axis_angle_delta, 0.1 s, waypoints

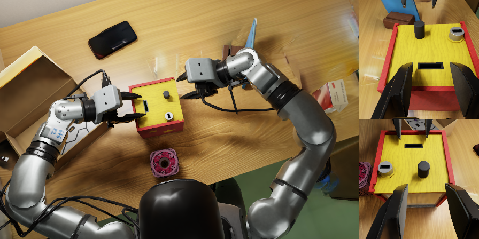R 318 -31 163, -3 83 -56, 100 4 0, 36. L 297 77 144, 6 -90 -43, -100 -7 1, 37. Camera 97 10 942, 19 -3 -98, -15 -99 0

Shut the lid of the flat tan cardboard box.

right position: -0.2 -0.7 -0.1; rotation: 0.99 0.01 -0.16 2.4; gripper: 3.6
left position: -0.1 0.2 1.3; rotation: -0.43 0.87 -0.23 0.6; gripper: 3.8
